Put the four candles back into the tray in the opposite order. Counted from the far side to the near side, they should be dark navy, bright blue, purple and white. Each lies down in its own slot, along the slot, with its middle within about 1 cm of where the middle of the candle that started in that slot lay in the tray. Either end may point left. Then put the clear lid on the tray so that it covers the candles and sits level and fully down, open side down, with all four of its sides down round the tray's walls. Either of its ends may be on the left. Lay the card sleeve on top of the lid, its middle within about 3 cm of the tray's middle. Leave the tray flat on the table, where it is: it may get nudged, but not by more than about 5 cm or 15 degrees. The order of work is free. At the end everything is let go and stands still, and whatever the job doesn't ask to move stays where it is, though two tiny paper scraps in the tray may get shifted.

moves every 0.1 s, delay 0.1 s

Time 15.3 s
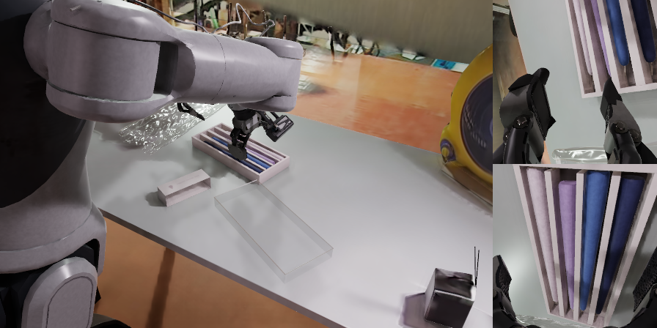C534 R504647487526596514434528431121e505559406 L469637522580555477441572464045e363575488

R525490510514498486500
R522492512513498487500
R520493511512499488500
R513495507508499492500
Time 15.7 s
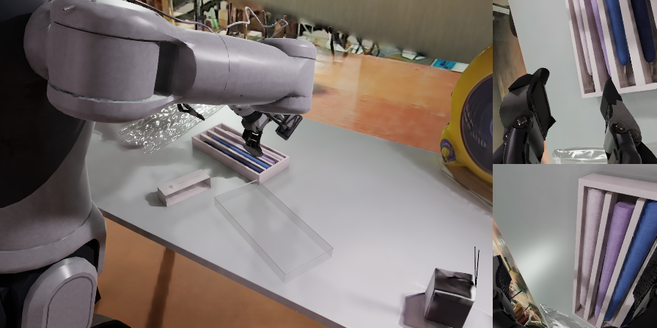C534 R514643492544584533444554437121e510559401 L469637522580555477441572464045e363575488

R510497506506499494500
R511497507506499494500
R510498506506499494500
R509498504505500495500
